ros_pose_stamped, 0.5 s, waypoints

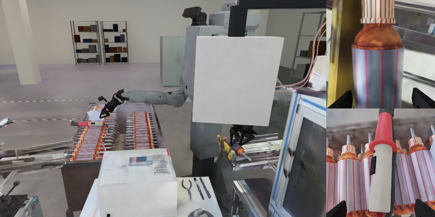R 687 -284 164, 69 -22 -69, -32 -95 -2, 67. L 116 473 223, 26 -20 -95, -97 -1 -26, 57. Camera 765 1237 747, -32 -88 -34, -94 34 0
right_pose: {position: {x: 0.6869, y: -0.2840, z: 0.1642}, orientation: {x: 0.907, y: -0.150, z: 0.389, w: 0.055}}
right_gripper: {position: 0.0669}
left_pose: {position: {x: 0.1156, y: 0.4734, z: 0.2229}, orientation: {x: -0.692, y: 0.703, z: -0.163, w: 0.022}}
left_gripper: {position: 0.0574}

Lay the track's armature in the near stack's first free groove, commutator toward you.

right_pose: {position: {x: 0.6868, y: -0.2833, z: 0.1644}, orientation: {x: 0.907, y: -0.150, z: 0.390, w: 0.056}}
right_gripper: {position: 0.0681}
left_pose: {position: {x: 0.1187, y: 0.4702, z: 0.2129}, orientation: {x: -0.694, y: 0.700, z: -0.166, w: 0.024}}
left_gripper: {position: 0.0577}
